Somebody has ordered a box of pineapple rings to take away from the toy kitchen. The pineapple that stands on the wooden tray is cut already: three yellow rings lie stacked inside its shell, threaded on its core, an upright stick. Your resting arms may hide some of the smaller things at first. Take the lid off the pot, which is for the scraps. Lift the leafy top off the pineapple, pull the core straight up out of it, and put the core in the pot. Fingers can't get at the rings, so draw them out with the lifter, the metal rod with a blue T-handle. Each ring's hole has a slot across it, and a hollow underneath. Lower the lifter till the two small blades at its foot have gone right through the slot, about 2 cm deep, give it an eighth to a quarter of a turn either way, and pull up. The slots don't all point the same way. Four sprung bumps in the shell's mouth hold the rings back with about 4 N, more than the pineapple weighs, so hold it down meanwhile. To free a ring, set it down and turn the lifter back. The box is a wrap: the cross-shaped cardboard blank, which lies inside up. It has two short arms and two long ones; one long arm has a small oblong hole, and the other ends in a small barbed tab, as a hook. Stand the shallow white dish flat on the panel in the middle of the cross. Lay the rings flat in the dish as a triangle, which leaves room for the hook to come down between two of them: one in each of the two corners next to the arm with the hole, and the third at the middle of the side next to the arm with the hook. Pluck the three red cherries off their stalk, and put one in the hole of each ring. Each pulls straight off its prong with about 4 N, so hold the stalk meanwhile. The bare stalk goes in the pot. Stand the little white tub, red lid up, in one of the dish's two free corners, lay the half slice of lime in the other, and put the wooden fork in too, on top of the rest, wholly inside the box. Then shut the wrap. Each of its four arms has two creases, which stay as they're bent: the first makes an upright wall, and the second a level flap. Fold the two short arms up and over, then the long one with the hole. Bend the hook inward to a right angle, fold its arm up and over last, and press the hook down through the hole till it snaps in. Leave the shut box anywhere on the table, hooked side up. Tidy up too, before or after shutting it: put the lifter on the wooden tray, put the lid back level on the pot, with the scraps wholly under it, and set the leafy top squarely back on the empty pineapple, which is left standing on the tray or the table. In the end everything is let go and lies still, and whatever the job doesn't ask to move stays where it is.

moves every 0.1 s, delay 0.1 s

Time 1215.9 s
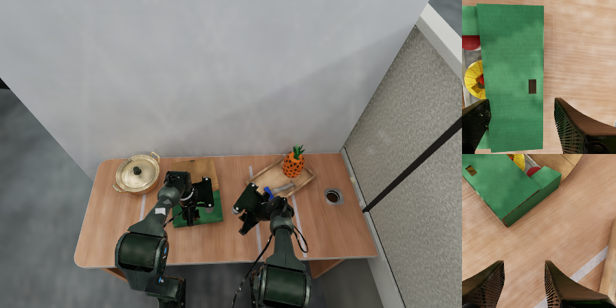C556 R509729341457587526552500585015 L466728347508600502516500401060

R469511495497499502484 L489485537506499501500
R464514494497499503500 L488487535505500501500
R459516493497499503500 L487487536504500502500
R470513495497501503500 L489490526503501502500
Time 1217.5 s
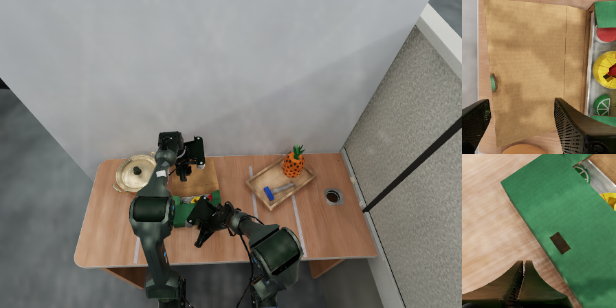C556 R470741333448585513541512590000 L457721386506598518514517402060

R490504503 L491496511502500502500
R494503502 L492495507
R497504505 L492496503
R498504507 L493496502
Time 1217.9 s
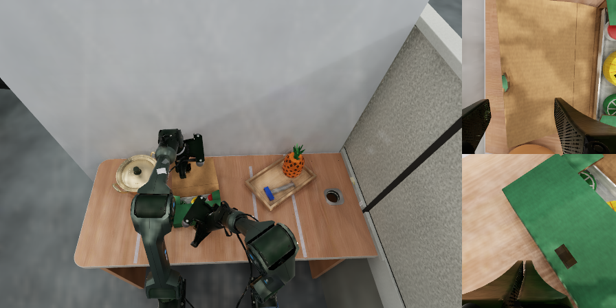C556 R467742333448584512541512590000 L457721388505598518514518403060

R498505509 L493496501
R498505510 L493496501
R499504508 L493496501
R500502506 L494496501
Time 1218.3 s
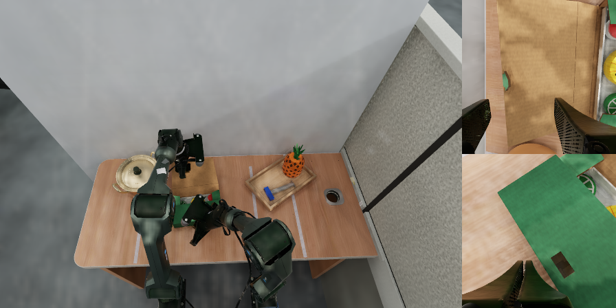C556 R466743335448584512540512591000 L456721389505598519514518403060

R501502503 L497497501
R501502503 L499498500
R502502503
R501502503
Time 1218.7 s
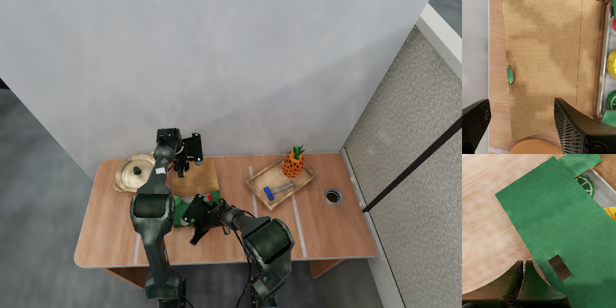C556 R466743335448584512540512591000 L455721389504598519514519403060

R501502502
hold
hold
hold
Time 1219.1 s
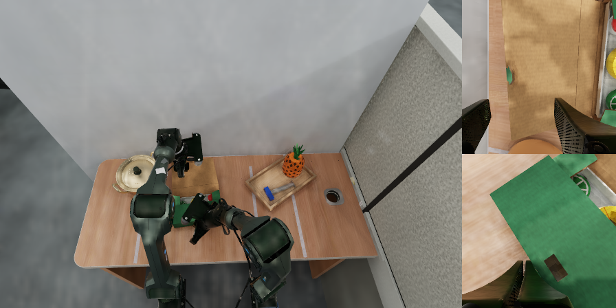C556 R466744336448585513542512590000 L455721389504598519514519403060

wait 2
L500509501
L499520501
L499528501
L499532503
L500528501
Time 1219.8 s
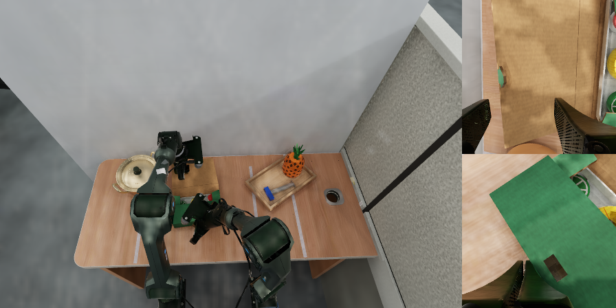C556 R466744336448585513542512590000 L454726388504598518513518403060

L501522499
L501511495
L502504493
L503496487
